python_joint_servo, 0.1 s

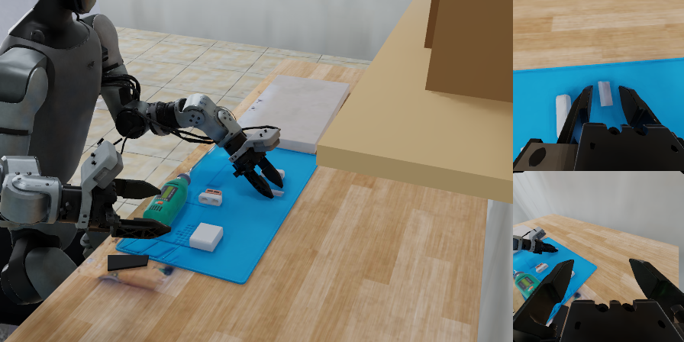R joints -9 -21 -57 -35 5 54 80, 242 -271 185, 87 40 -28, 40 -92 -6, 82. L joints -38 -1 2 2 19 59 -23, 374 73 14, 69 -27 -67, -36 -93 0, 38. Camera 460 -918 648, -10 85 -51, 99 12 0
right.servo_j([-0.162, -0.361, -1.003, -0.616, 0.095, 0.947, 1.393])
right.gripper.move(0.082)
left.servo_j([-0.657, -0.018, 0.028, 0.038, 0.334, 1.035, -0.406])
left.gripper.move(0.038)

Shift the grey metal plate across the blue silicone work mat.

left.servo_j([-0.651, -0.021, 0.042, 0.051, 0.326, 1.020, -0.404])
left.gripper.move(0.035)
